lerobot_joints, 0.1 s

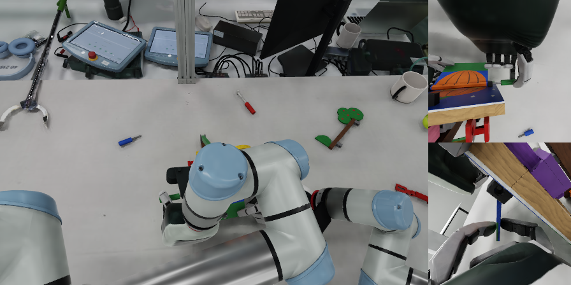R joints 34 -82 93 -19 99 -207, 419 -116 72, -38 91 -15, 65 15 -75, 4, tips 22 116 198, 29 135 200, 11 102 144, -14 105 142, -31 108 141. L joints -20 -173 -55 -255 107 -122, 441 73 121, 78 37 -50, -50 -11 -86, 14, tips -27 105 207, -30 133 209, -15 98 148, 10 103 143, 26 109 141. Camera 189 -13 804, 52 -6 -85, -5 -100 4
{"right_j1.pos": 34.1, "right_j2.pos": -82.1, "right_j3.pos": 92.7, "right_j4.pos": -19.2, "right_j5.pos": 99.0, "right_j6.pos": -207.2, "right_grip.pos": 5, "right_thumb_x.pos": 22.1, "right_thumb_y.pos": 116.2, "right_thumb_z.pos": 198.0, "right_index_x.pos": 28.6, "right_index_y.pos": 134.6, "right_index_z.pos": 199.9, "right_middle_x.pos": 11.0, "right_middle_y.pos": 102.3, "right_middle_z.pos": 144.2, "right_ring_x.pos": -14.0, "right_ring_y.pos": 104.6, "right_ring_z.pos": 142.2, "right_little_x.pos": -31.4, "right_little_y.pos": 107.9, "right_little_z.pos": 141.2, "left_j1.pos": -20.3, "left_j2.pos": -173.2, "left_j3.pos": -55.4, "left_j4.pos": -254.6, "left_j5.pos": 107.2, "left_j6.pos": -122.1, "left_grip.pos": 15, "left_thumb_x.pos": -27.5, "left_thumb_y.pos": 104.6, "left_thumb_z.pos": 207.3, "left_index_x.pos": -30.5, "left_index_y.pos": 133.2, "left_index_z.pos": 208.9, "left_middle_x.pos": -14.5, "left_middle_y.pos": 97.9, "left_middle_z.pos": 148.0, "left_ring_x.pos": 9.8, "left_ring_y.pos": 103.3, "left_ring_z.pos": 143.4, "left_little_x.pos": 26.4, "left_little_y.pos": 108.6, "left_little_z.pos": 140.6}

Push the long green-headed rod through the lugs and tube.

{"right_j1.pos": 34.1, "right_j2.pos": -82.1, "right_j3.pos": 92.7, "right_j4.pos": -19.2, "right_j5.pos": 98.9, "right_j6.pos": -207.2, "right_grip.pos": 0, "right_thumb_x.pos": 22.1, "right_thumb_y.pos": 116.1, "right_thumb_z.pos": 198.1, "right_index_x.pos": 28.6, "right_index_y.pos": 134.4, "right_index_z.pos": 199.7, "right_middle_x.pos": 11.0, "right_middle_y.pos": 102.3, "right_middle_z.pos": 144.2, "right_ring_x.pos": -14.0, "right_ring_y.pos": 104.6, "right_ring_z.pos": 142.1, "right_little_x.pos": -31.4, "right_little_y.pos": 107.9, "right_little_z.pos": 141.2, "left_j1.pos": -20.3, "left_j2.pos": -174.0, "left_j3.pos": -54.1, "left_j4.pos": -255.1, "left_j5.pos": 107.2, "left_j6.pos": -122.2, "left_grip.pos": 0, "left_thumb_x.pos": -27.7, "left_thumb_y.pos": 103.9, "left_thumb_z.pos": 207.7, "left_index_x.pos": -30.4, "left_index_y.pos": 132.7, "left_index_z.pos": 208.6, "left_middle_x.pos": -14.5, "left_middle_y.pos": 97.9, "left_middle_z.pos": 147.9, "left_ring_x.pos": 9.7, "left_ring_y.pos": 103.3, "left_ring_z.pos": 143.1, "left_little_x.pos": 26.4, "left_little_y.pos": 108.6, "left_little_z.pos": 140.5}
